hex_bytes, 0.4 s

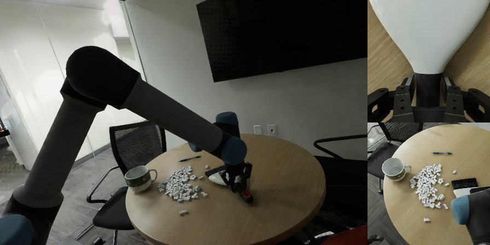R 107 498 695, -1 100 -1, 97 1 26, 35. Camera 529, -6 27 96, 97 23 0

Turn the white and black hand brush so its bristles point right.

7FC7FC75B800800800FFA
